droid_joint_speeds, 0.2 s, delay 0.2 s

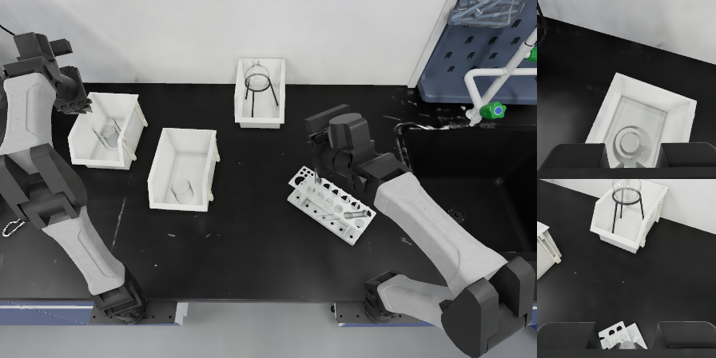R joints 26 67 56 -27 1 -1, 302 -151 166, 71 32 -62, 43 -90 2, 12. L joints 20 114 113 -51 4 1, 464 450 177, 61 15 -78, 29 -96 4, 13. Camera -141 -31 827, 52 0 -86, 0 -100 0

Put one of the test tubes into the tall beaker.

[-0.02, 0.08, 0.42, -0.32, -0.02, 0.00, 1.00, 0.00, 0.00, 0.00, 0.00, 0.00, 0.00, 0.82]
